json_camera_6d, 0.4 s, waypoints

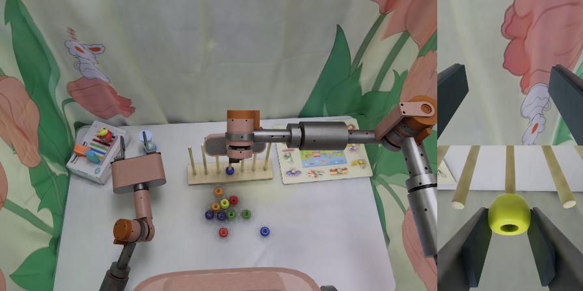R 35 -20 1061, -3 -12 99, -100 7 -2, 27. L -254 -20 1145, -22 -86 46, -98 20 -8, 59. Camera 1171, -2 -47 -88
{"right": {"position": [0.035, -0.020, 1.061], "rotation": [0.064, 0.990, 0.122, -0.998, 0.066, -0.017], "gripper": 0.027}, "left": {"position": [-0.254, -0.020, 1.145], "rotation": [0.021, 0.468, 0.883, -0.976, 0.202, -0.084], "gripper": 0.059}}

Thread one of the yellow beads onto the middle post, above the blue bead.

{"right": {"position": [0.036, -0.006, 1.088], "rotation": [0.064, 0.991, 0.120, -0.998, 0.067, -0.021], "gripper": 0.000}, "left": {"position": [-0.252, -0.019, 1.147], "rotation": [0.020, 0.471, 0.882, -0.976, 0.203, -0.086], "gripper": 0.060}}
